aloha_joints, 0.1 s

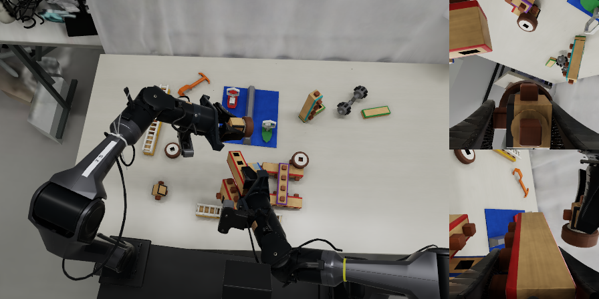R joints 87 81 -46 -75 56 35, 192 0 251, 82 34 -46, 51 -9 86, 43. L joints -16 92 -69 -62 59 -106, 310 35 277, 13 -83 -54, 91 32 -27, 42. Camera -38 35 950, 39 3 -92, 11 -99 2
[-0.286, 1.607, -1.207, -1.078, 1.035, -1.856, 0.42, 1.524, 1.415, -0.810, -1.314, 0.977, 0.614, 0.43]

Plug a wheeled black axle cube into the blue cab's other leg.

[-0.306, 1.561, -1.143, -1.151, 1.044, -1.921, 0.00, 1.524, 1.415, -0.810, -1.314, 0.977, 0.614, 0.00]
